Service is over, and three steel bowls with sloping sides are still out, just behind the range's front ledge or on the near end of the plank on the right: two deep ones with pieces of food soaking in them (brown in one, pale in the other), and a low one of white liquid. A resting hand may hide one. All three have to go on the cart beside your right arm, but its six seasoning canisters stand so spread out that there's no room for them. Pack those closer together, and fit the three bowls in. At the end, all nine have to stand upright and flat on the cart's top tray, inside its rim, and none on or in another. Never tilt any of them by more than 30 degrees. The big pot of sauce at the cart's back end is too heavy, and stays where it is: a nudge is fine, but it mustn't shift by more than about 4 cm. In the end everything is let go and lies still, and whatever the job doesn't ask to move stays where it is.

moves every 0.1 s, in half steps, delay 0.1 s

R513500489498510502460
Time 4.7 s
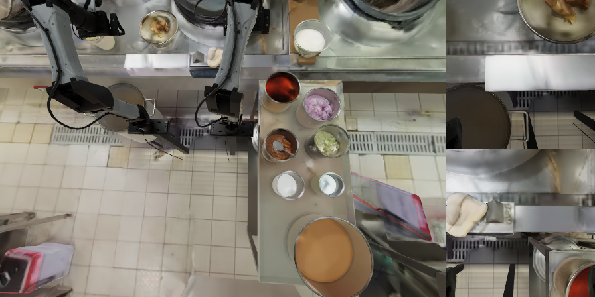C578 R509636392506588548600496495099 L382637394502589546600498500099

R526500477498520502460
R548500455496538504468
R566500437495552507486
R578498417495568509494
R585500409497576508500
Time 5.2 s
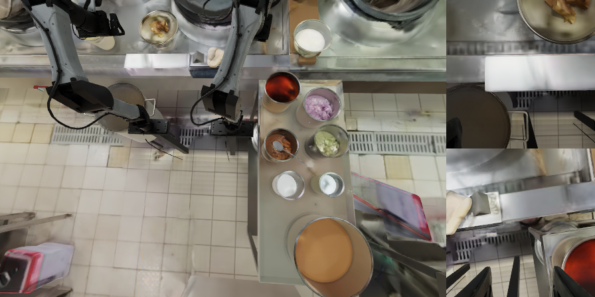C578 R518637385512590542597499475046 L382637394502589546600498500099

R586502401497580510500
R584506397497580510500
R578510395497580510500
R571512394497578510500
R567516390497578510500
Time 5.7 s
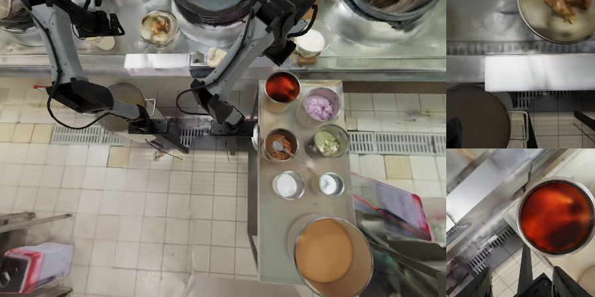C578 R538639363524593527568504427046 L382637394502589546600498500099

R563518389497578510500
R559522387497578510500
R556526386497578512500
R554530382497578512500
R552532380497578512500
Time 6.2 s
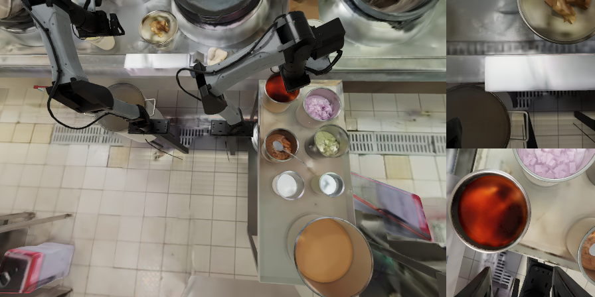C578 R553643337527596510517505402046 L382637394502589546600498500099

R550532378499578508500
R547534376499580508500
R539538373499580508500
R535540372499582510500
R527542371499582510500
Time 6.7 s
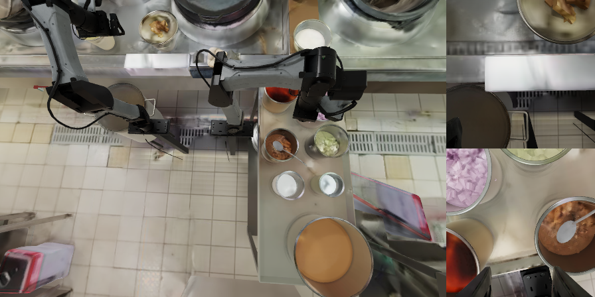C578 R562651310521598496463505407046 L382637394502589546600498500099

R524542369499584508500
R522540365497584506500
R520538363497584506500
R517534359494586505500
R515534358492586503500
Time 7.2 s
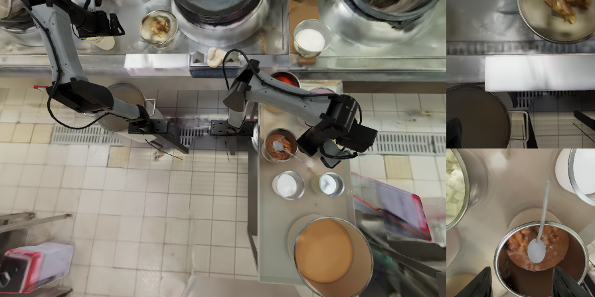C578 R565663282506599491420499440046 L382637394502589546600498500099

R510532366492582501500
R509530372492578501500
R508520399492562501500
R508514419490550499500
R507500449490530497500
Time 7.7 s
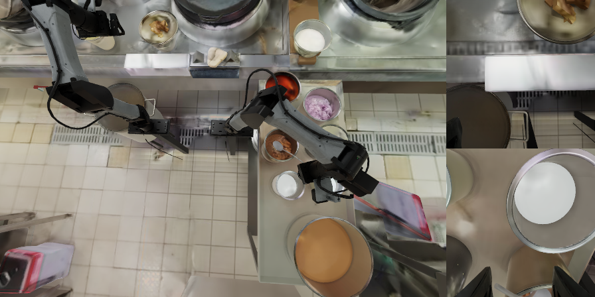C578 R564673259495599491401493484046 L382637394502589546600498500099

R506492465490518497500
R509486475489510495500
R510488477492506497500
R510488479492506497500
R510490479492504497500
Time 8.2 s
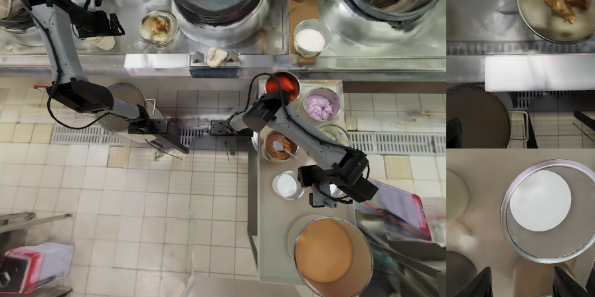C578 R564673255493599490400493493046 L382637394502589546600498500099

R505492485494504499500
R503496490
R501498494
hold
hold
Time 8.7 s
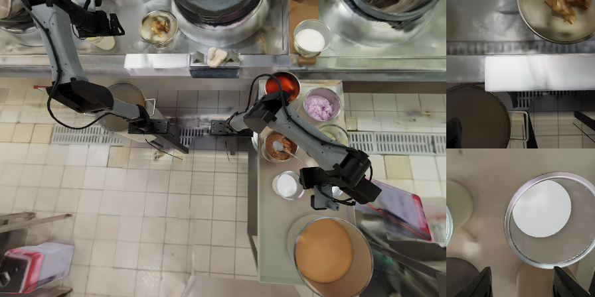C578 R565672253494599487400493495046 L382637394502589546600498500099

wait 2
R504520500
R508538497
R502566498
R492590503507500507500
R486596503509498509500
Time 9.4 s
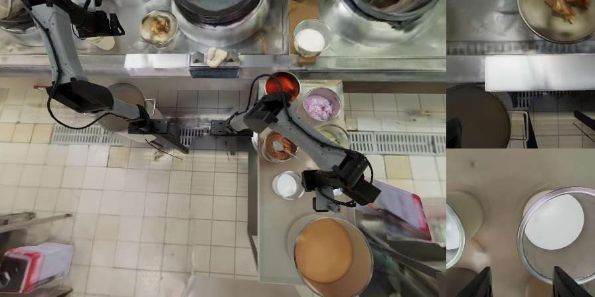C578 R568676250498599483400497496046 L382637394502589546600498500099

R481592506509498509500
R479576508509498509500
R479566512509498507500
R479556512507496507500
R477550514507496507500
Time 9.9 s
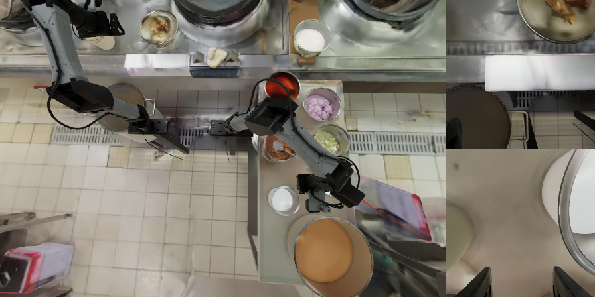C578 R568690248497599484400497498046 L382637394502589546600498500099

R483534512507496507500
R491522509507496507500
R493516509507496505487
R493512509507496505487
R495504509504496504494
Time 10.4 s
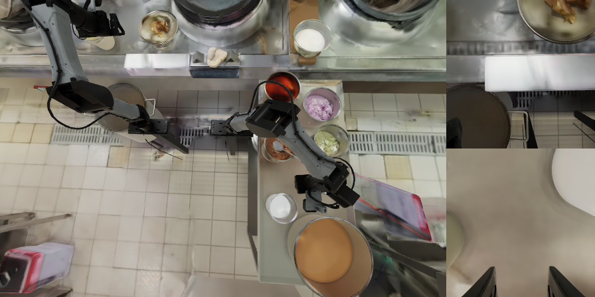C578 R567694248496599485400495498036 L382637394502589546600498500099

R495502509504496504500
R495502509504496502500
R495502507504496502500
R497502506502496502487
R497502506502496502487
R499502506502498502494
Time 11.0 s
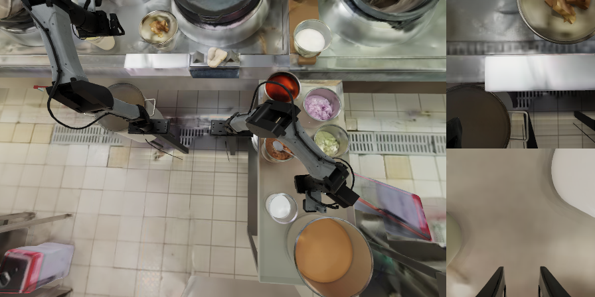C578 R567695248495599486400494496023 L382637394502589546600498500099

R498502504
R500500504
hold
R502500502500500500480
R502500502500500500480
